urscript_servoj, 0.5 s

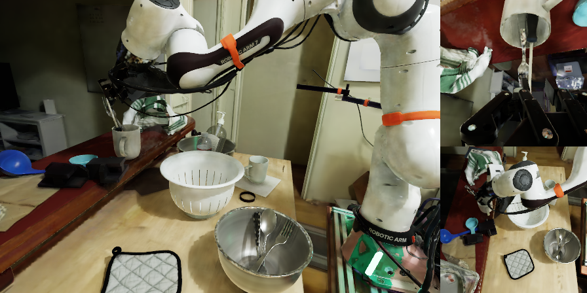R joints 3 14 11 -99 -51 145 62, 762 128 349, 68 -25 -69, 27 96 -8, 30. Camera 218 638 477, 35 -87 -35, -92 -40 6
servoj([0.0611, 0.2481, 0.1972, -1.7365, -0.8872, 2.5234, 1.0749])
rq_move(168)

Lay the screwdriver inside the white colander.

servoj([0.0837, 0.3668, 0.1277, -1.6682, -1.0726, 2.6215, 1.2331])
rq_move(167)
